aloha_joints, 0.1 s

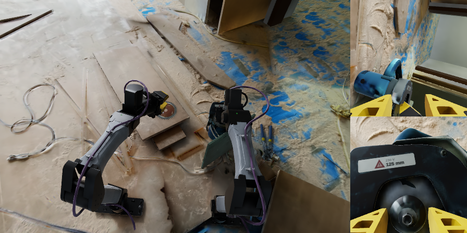R joints 2 80 75 -49 5 4, 364 -214 208, 60 -7 -80, -9 -100 3, 35. L joints -13 76 59 -9 25 -84, 382 51 264, 70 -60 -39, 36 -17 92, 27. Camera -166 -29 956, 56 4 -83, 8 -100 1
[-0.225, 1.322, 1.037, -0.160, 0.442, -1.473, 0.29, 0.030, 1.389, 1.315, -0.851, 0.087, 0.077, 0.38]

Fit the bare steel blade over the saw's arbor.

[-0.225, 1.322, 1.037, -0.160, 0.442, -1.473, 0.30, 0.031, 1.374, 1.305, -0.841, 0.089, 0.077, 0.33]
